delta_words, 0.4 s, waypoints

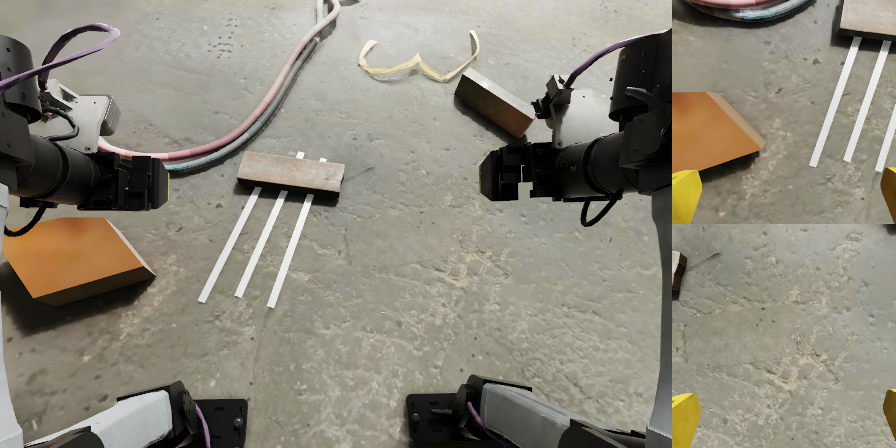R 271 417 274, -6 89 46, 100 2 8, 94. L -267 431 253, 0 92 39, 100 -1 2, 94. Camera 702, 4 90 43, 100 -4 0

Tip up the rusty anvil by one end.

R left 33 down 22 away 26 tipaway 3 ccw 12 L right 6 down 56 away 5 tipnear 7 cw 6 tipleft 2 close 23
